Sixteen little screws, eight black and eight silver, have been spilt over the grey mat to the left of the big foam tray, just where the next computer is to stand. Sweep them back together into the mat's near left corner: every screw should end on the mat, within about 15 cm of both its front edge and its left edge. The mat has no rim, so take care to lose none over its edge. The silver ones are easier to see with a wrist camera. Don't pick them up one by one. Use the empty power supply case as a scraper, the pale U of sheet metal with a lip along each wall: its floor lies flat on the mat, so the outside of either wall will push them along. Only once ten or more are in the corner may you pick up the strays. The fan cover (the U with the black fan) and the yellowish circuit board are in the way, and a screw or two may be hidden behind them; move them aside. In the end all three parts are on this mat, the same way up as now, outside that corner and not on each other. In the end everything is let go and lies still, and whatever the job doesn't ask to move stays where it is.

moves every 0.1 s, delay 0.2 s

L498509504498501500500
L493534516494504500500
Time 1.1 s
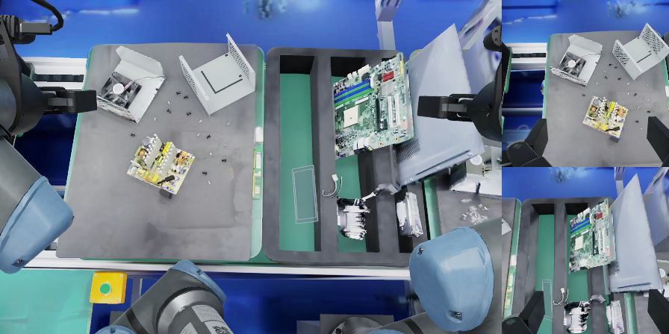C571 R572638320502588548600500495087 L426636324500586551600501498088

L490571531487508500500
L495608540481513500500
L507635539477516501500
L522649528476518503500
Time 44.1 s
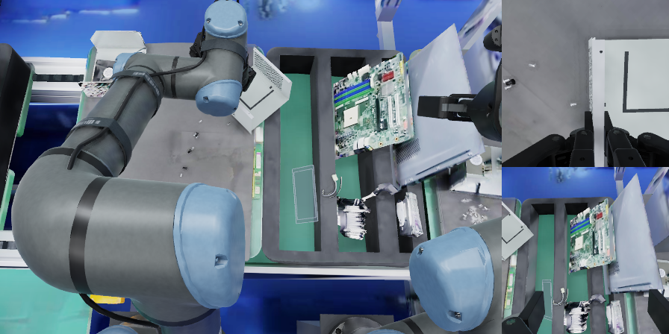C571 R572638320502588548600500495087 L486729369500600500574500567009

L495506495500500500493
L491505491500500500489
L488502489500500500490
L486499489
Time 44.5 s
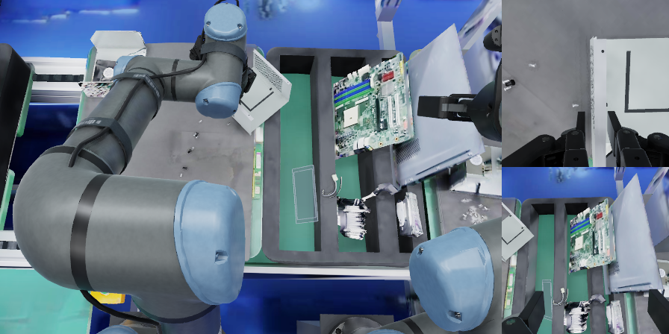C571 R572638320502588548600500495087 L485732368500600500575500566012

L486499489
L486499489
L487500488
L487500488
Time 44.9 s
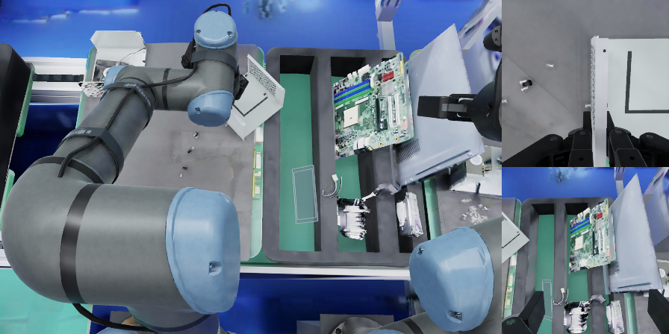C571 R572638320502588548600500495087 L481732364500600500575500566012

L489500490
L489499491
L488500490
L486500488
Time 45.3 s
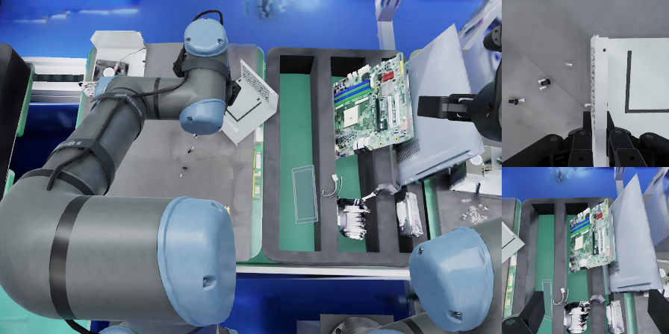C571 R572638320502588548600500495087 L476732360500600500575500566012

L486500488
L487499489
L487499489
L487500488
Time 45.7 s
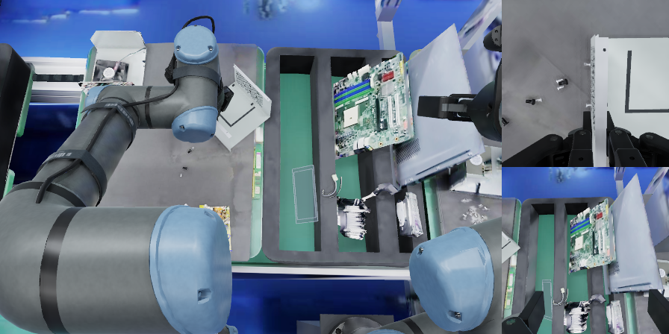C571 R572638320502588548600500495087 L472732357500600500575500566012

L489500490
L489500490
L488499490
L486500488
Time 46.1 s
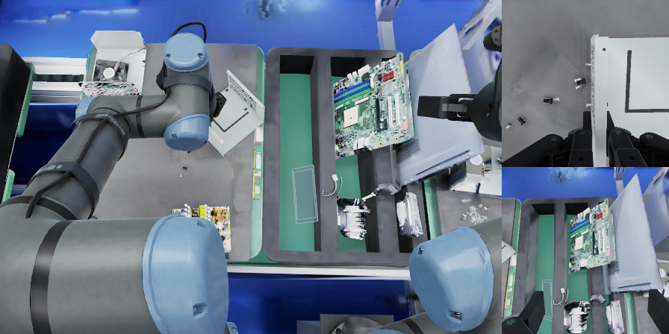C571 R572638320502588548600500495087 L468732353500600500575500566012

L486500489
L487500488
L487500488
L487500488
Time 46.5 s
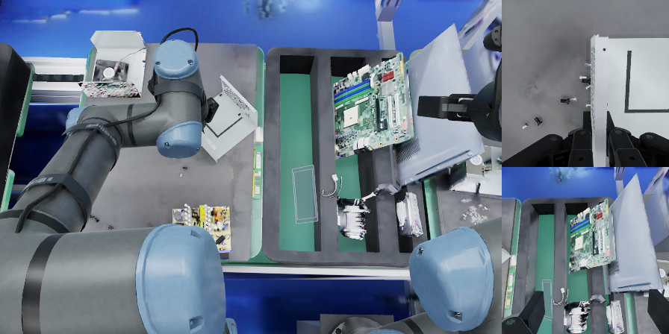C571 R572638320502588548600500495087 L464732349500600500575500566012

L489500491
L489500490
L488500490
L486500488
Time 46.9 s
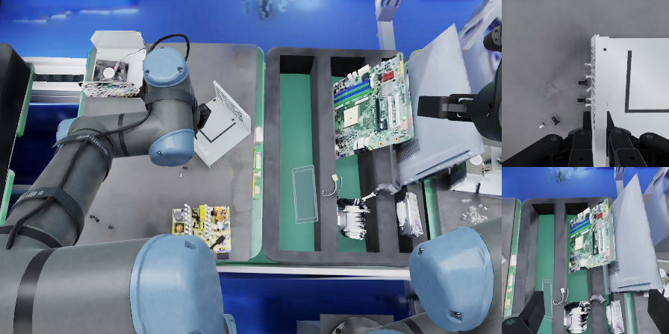C571 R572638320502588548600500495087 L460732346500600500575500566012

L487499489
L487500488
L487500488
L486500488
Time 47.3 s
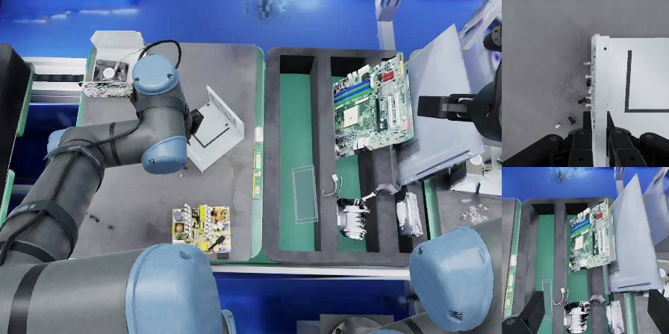C571 R572638320502588548600500495087 L455731342500600500575500566012

L489500490
L489500490
L489500489
L487500488
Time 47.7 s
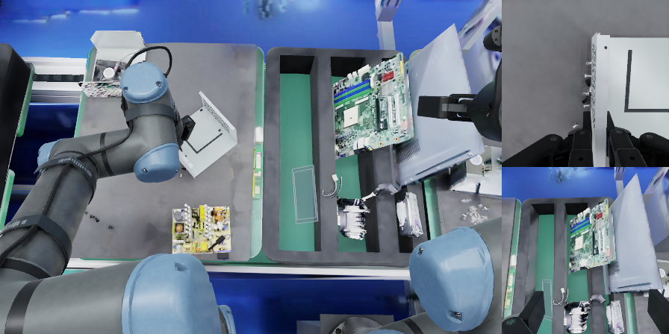C571 R572638320502588548600500495087 L451731338500600500575500566012

L487500488
L487500488
L487500488
L487500488
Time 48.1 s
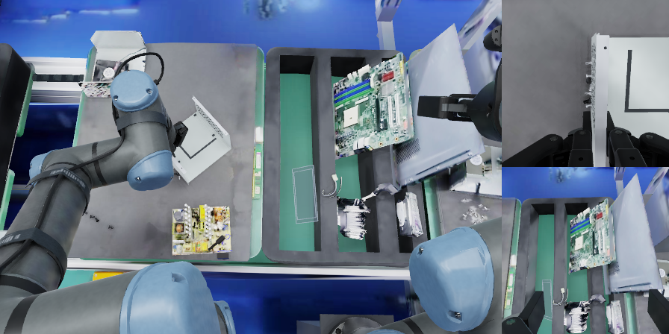C571 R572638320502588548600500495087 L447731335500600500575500566012

L489500490
L489500490
L488500490
L487500488
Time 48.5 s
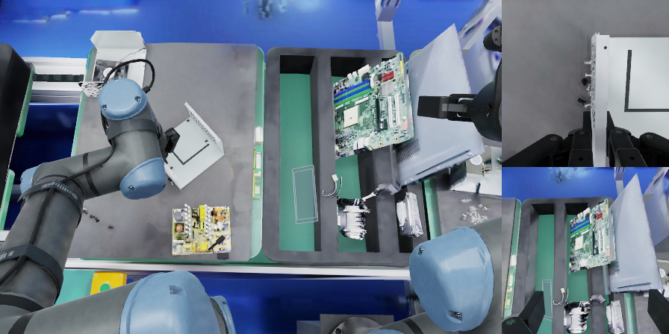C571 R572638320502588548600500495087 L443731331500600500575500566012

L487500488
L487501488
L487501488
L487500488
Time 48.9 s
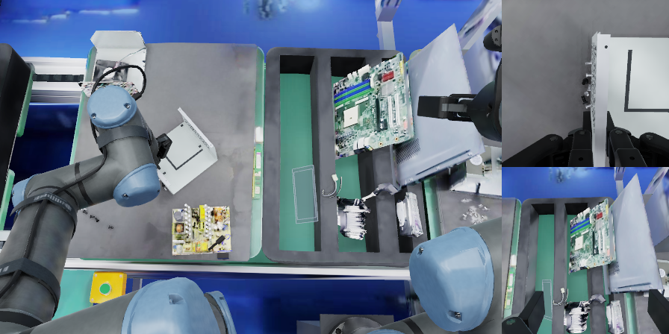C571 R572638320502588548600500495087 L439731327500600500575500566012

L490500490
L489500489
L489501489
L487500487
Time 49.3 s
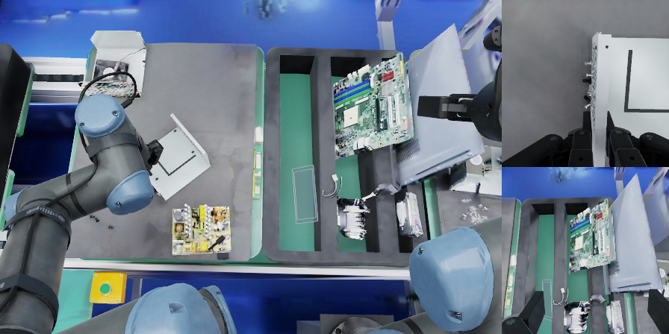C571 R572638320502588548600500495087 L434731324500600500575500566012

L488500488
L487500487
L487501488
L487501487
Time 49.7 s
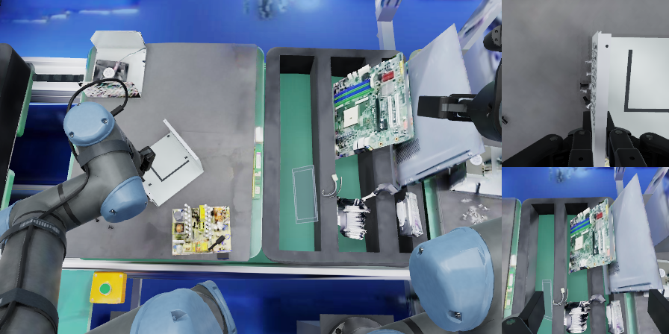C571 R572638320502588548600500495087 L430731320500600500575500566012

L490500490
L490500490
L490500489
L488501487
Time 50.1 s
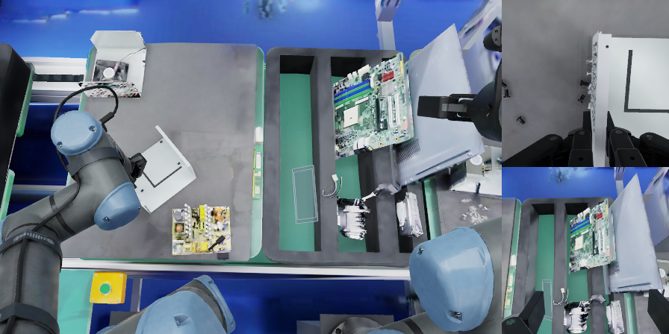C571 R572638320502588548600500495087 L426731316500600500575500566012

L487501487
L487501488
L487500488
L488500487
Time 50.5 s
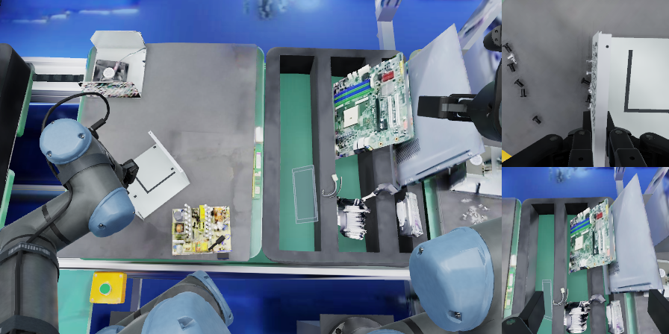C571 R572638320502588548600500495087 L422731313500600500575500566012

L490501489
L490501489
L490501489
L488500488
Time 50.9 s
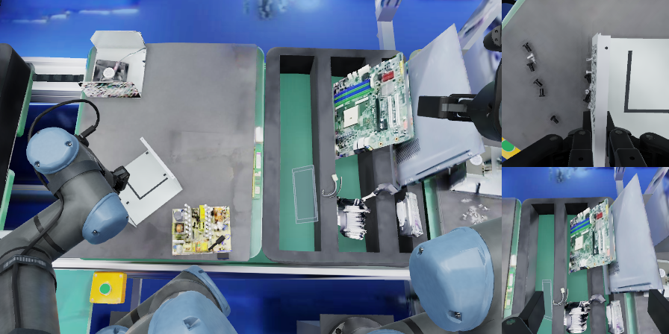C571 R572638320502588548600500495087 L417731309500600500575500566012

L488500488
L488500488
L488501487
L488501487
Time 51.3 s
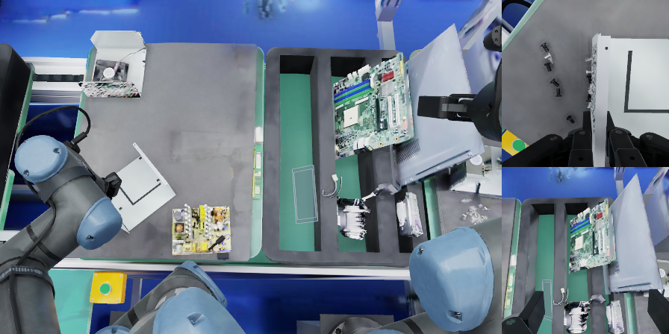C571 R572638320502588548600500495087 L413731305500600500575500566012

L490501489
L493500492
L495501494
L499500498
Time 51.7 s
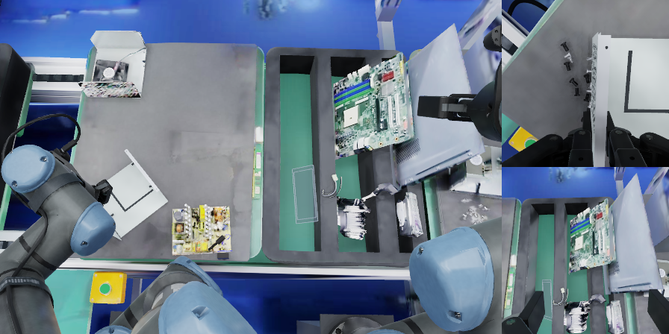C571 R572638320502588548600500495087 L409731301500600500575500566012

L503500502
L507499506
L509499507
L511498508500500500489
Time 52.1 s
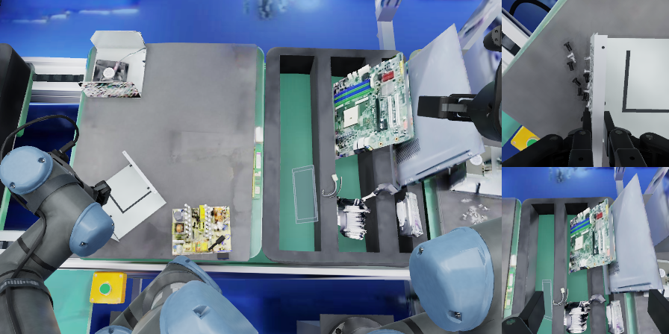C571 R572638320502588548600500495087 L409731301500600500575500566012

L511498509500500500489
L511498510500500500490
L511498510500500500492
L512498510500500500492
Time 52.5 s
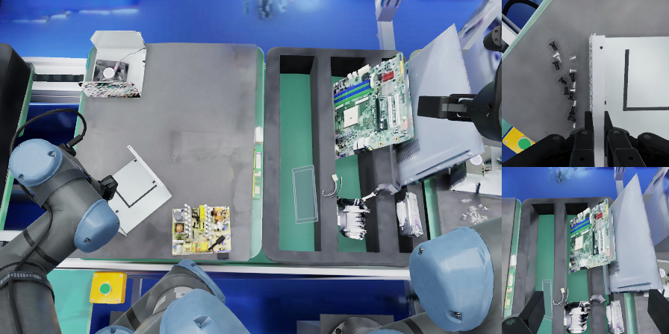C571 R572638320502588548600500495087 L413730304500600500575500566009

L512499510500500500492
L513500511
L512500511
L512500511
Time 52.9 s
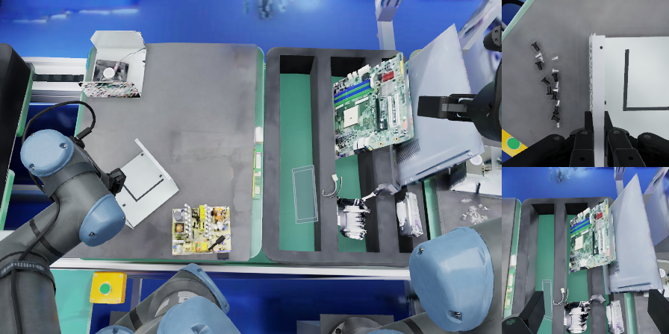C571 R572638320502588548600500495087 L417730308500600500575500566009

L512500511
L510500508
L510500508
L510500509
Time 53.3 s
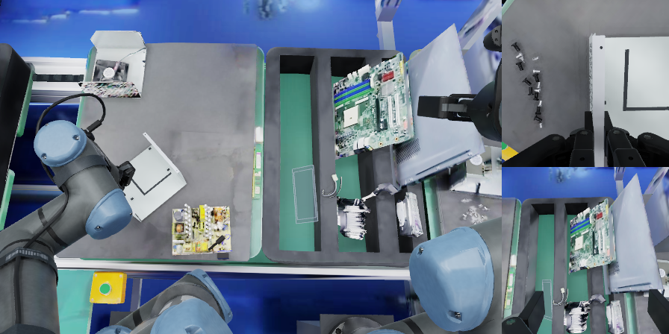C571 R572638320502588548600500495087 L421730312500600500575500566009

L512500512
L512500511
L512500511
L512500511
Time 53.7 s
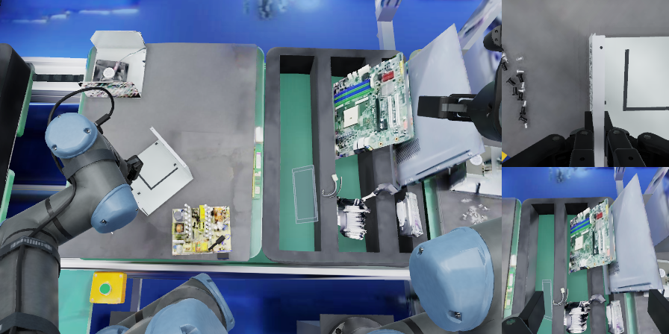C571 R572638320502588548600500495087 L425730315500600500575500566009

L509500509
L509500508
L510500509
L512500511
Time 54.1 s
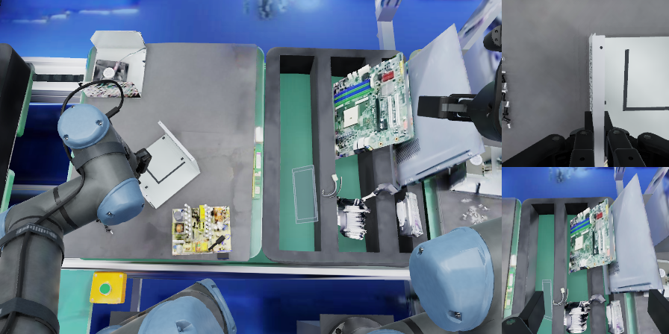C571 R572638320502588548600500495087 L429730319500600500575500566009

L512500511
L512500510
L512500511
L509500508
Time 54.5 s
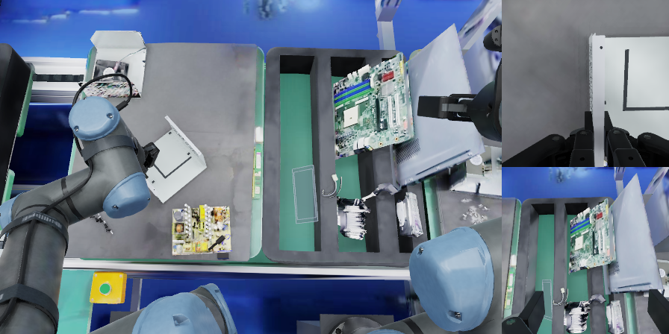C571 R572638320502588548600500495087 L434730323500600500575500566009

L506500506
L505501504
L503501503500500500528
L501500501500500500528
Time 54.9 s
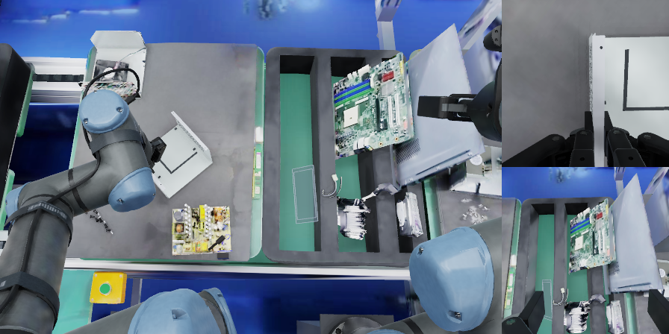C571 R572638320502588548600500495087 L437730326500600500575500566009

L499500500500500500528
L500500500500500500516
hold
hold
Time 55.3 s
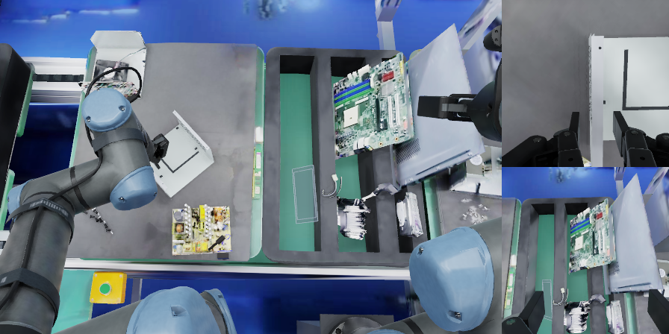C571 R572638320502588548600500495087 L437730326500600500575500566035

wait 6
L500494500
L500488500
L500470500
L499457500
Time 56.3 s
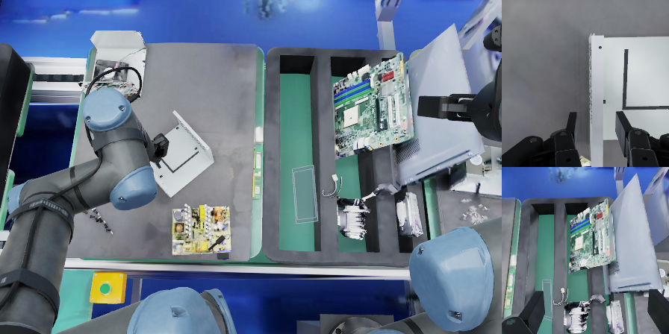C571 R572638320502588548600500495087 L437729326500600500575500566037

L495447497
L490448493
L484448486
L480448483
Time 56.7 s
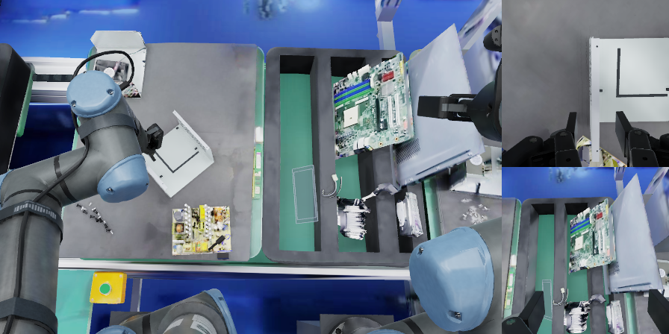C571 R572638320502588548600500495087 L437714325500600500575500566037

L478448480
L477448481
L486467488
L493485495
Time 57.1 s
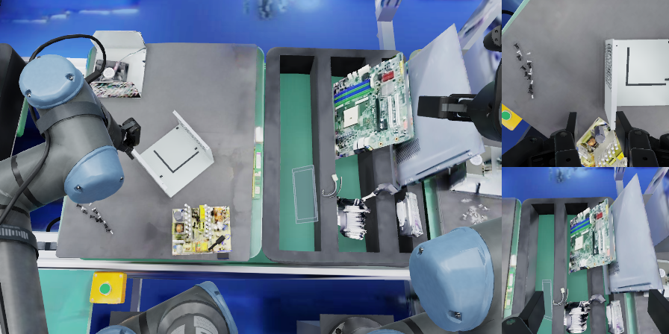C571 R572638320502588548600500495087 L430696319500600500575500566037

hold
hold
hold
hold
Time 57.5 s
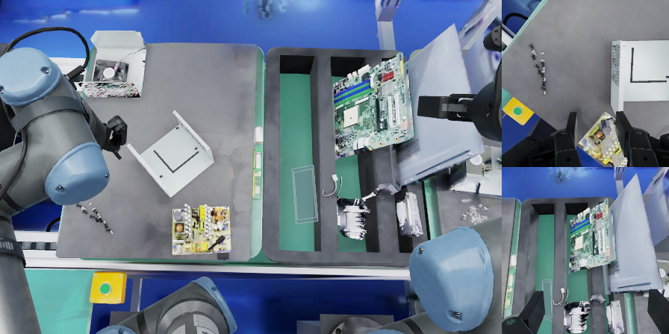C571 R572638320502588548600500495087 L427690317500600500575500566037

hold
hold
hold
hold
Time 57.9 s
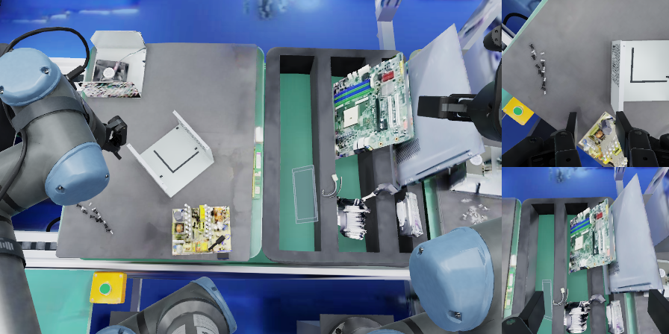C571 R572638320502588548600500495087 L427690317500600500575500566037

hold
hold
hold
hold
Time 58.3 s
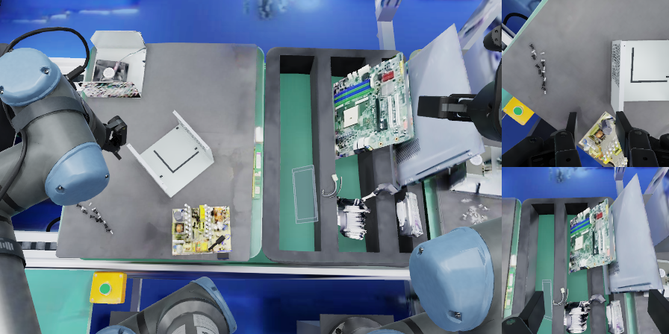C571 R572638320502588548600500495087 L427690317500600500575500566037

done
